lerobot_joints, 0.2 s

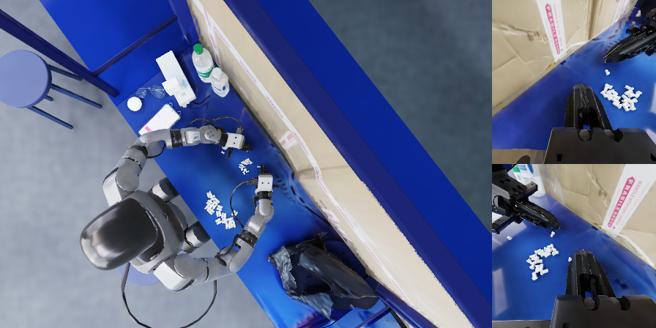R joints -40 -30 34 30 32 4 32, 369 -52 27, 53 73 -43, 80 -59 -1, 0. L joints -41 37 -39 21 -35 13 -22, 371 36 25, 56 -70 -44, -78 -63 1, 0. Camera 294 -46 1003, 3 4 -100, 81 -59 0
{"right_j1.pos": -39.7, "right_j2.pos": -30.2, "right_j3.pos": 34.3, "right_j4.pos": 30.3, "right_j5.pos": 31.6, "right_j6.pos": 3.9, "right_j7.pos": 32.0, "right_grip.pos": 0, "left_j1.pos": -40.7, "left_j2.pos": 36.5, "left_j3.pos": -39.1, "left_j4.pos": 21.2, "left_j5.pos": -34.6, "left_j6.pos": 12.9, "left_j7.pos": -22.0, "left_grip.pos": 0}

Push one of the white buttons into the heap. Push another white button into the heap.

{"right_j1.pos": -39.7, "right_j2.pos": -30.2, "right_j3.pos": 34.3, "right_j4.pos": 30.3, "right_j5.pos": 31.6, "right_j6.pos": 3.9, "right_j7.pos": 32.0, "right_grip.pos": 0, "left_j1.pos": -44.0, "left_j2.pos": 35.7, "left_j3.pos": -39.5, "left_j4.pos": 28.2, "left_j5.pos": -33.6, "left_j6.pos": 9.6, "left_j7.pos": -28.2, "left_grip.pos": 0}
